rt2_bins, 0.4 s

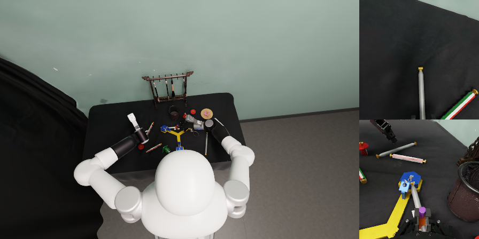R 538 4 46, 21 90 -37, 98 -22 2, 11. L 492 294 61, 44 24 -87, 48 -87 0, 27. Camera 0 -2 1267, 44 0 -90, -5 -100 -2

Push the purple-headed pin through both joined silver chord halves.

0 128 128 128 129 128 127 167 133 130 120 128 128 128 152
